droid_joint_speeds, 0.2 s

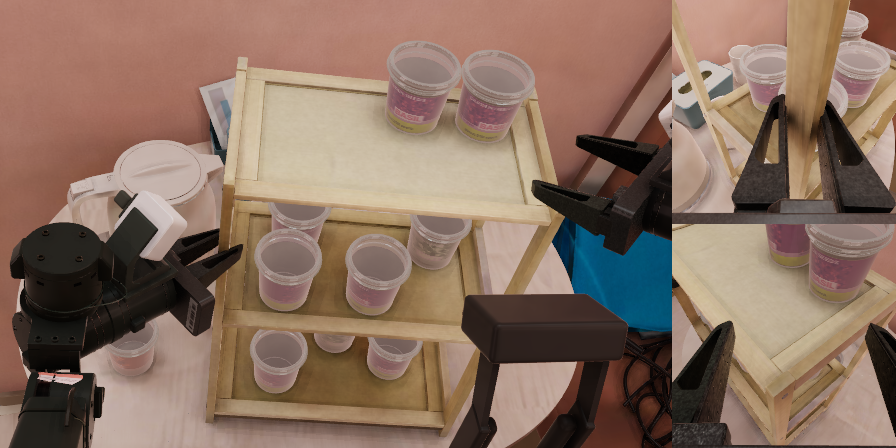R joints 50 69 -89 30 -8 -2, 230 -126 459, 72 65 -25, 67 -74 0, 81. L joints -3 64 -35 -24 -50 5, 255 169 329, 60 -79 -13, -80 -60 -1, 20. Camera -250 218 954, 64 -19 -75, -14 -98 13

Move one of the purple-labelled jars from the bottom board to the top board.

[0.46, -0.29, 0.31, -0.02, -0.33, 0.05, 0.18, 0.00, 0.00, 0.00, 0.00, 0.00, 0.00, 0.88]
